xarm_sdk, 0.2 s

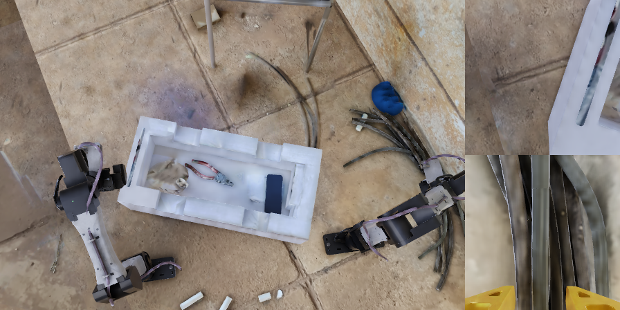R 150 -661 52, 33 -34 -88, 9 -92 39, 28. L 275 398 312, 46 -1 -89, -1 -100 0, 94. Camera -56 59 1511, 27 -3 -96, -14 -99 -1
right.set_servo_cartesian([149.5, -661.4, 51.8, 156.0, -15.5, 12.4])
right.set_gripper_position(252)
left.set_servo_cartesian([275.3, 398.4, 311.7, 179.8, -27.3, -0.4])
left.set_gripper_position(849)

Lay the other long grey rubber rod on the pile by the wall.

right.set_servo_cartesian([139.2, -649.1, 73.0, 156.1, -15.2, 11.9])
right.set_gripper_position(302)
left.set_servo_cartesian([275.3, 398.4, 311.9, 179.8, -27.3, -0.4])
left.set_gripper_position(850)
